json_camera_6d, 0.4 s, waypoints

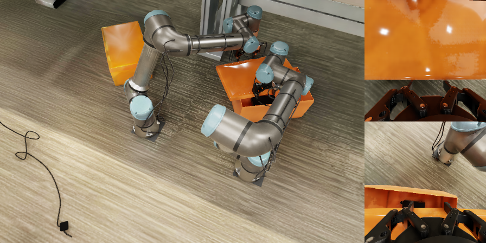R 433 -135 1349, 5 58 81, -98 20 -9, 88. L 370 -364 1509, 5 56 83, -97 21 -9, 88. Camera 1298, 0 -53 -85
{"right": {"position": [0.433, -0.135, 1.349], "rotation": [0.215, 0.791, -0.573, -0.975, 0.202, -0.088], "gripper": 0.088}, "left": {"position": [0.370, -0.364, 1.509], "rotation": [0.223, 0.801, -0.555, -0.974, 0.210, -0.088], "gripper": 0.088}}

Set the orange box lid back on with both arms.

{"right": {"position": [0.490, -0.112, 1.343], "rotation": [0.113, 0.807, -0.579, -0.992, 0.120, -0.026], "gripper": 0.088}, "left": {"position": [0.457, -0.336, 1.504], "rotation": [0.118, 0.809, -0.576, -0.992, 0.125, -0.027], "gripper": 0.087}}
